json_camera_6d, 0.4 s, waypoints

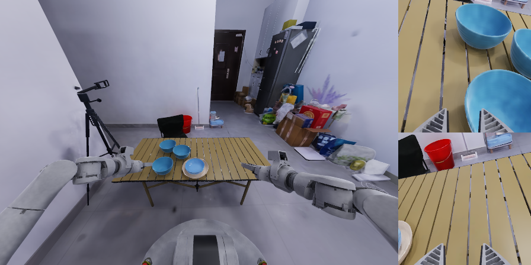R 260 178 606, -22 7 97, 96 18 21, 38. L -323 204 702, 16 24 96, 98 -17 -12, 33. Base. Camera 629, 0 -86 -50
{"right": {"position": [0.260, 0.178, 0.606], "rotation": [0.158, -0.981, 0.110, 0.962, 0.178, 0.208], "gripper": 0.038}, "left": {"position": [-0.323, 0.204, 0.702], "rotation": [-0.138, -0.956, 0.259, 0.977, -0.174, -0.120], "gripper": 0.033}, "base": [0.000, 0.000, 0.000]}

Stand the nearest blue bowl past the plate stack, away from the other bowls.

{"right": {"position": [0.260, 0.178, 0.606], "rotation": [0.159, -0.981, 0.109, 0.962, 0.179, 0.208], "gripper": 0.039}, "left": {"position": [-0.315, 0.213, 0.736], "rotation": [-0.141, -0.955, 0.260, 0.977, -0.177, -0.120], "gripper": 0.020}, "base": [0.000, 0.000, 0.000]}
